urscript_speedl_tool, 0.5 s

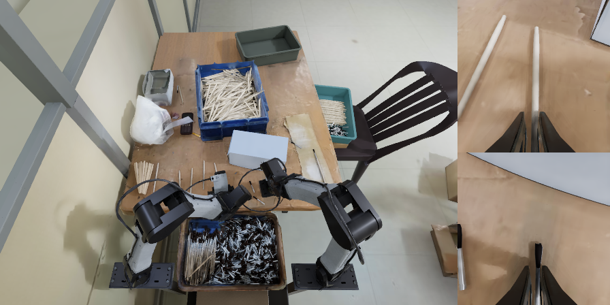R 147 938 429, -10 90 42, 97 1 22, 11. L -56 939 431, -19 59 78, 97 0 24, 13. Camera 952, -1 84 54, 100 2 0

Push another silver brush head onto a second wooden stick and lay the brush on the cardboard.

speedl(in_tool([0.007, -0.004, -0.008, 0.01, 0.02, 0.00]), a=5) # right
rq_move(255) # right
speedl(in_tool([0.008, 0.006, -0.004, 0.00, 0.01, -0.02]), a=5) # left
rq_move(254) # left
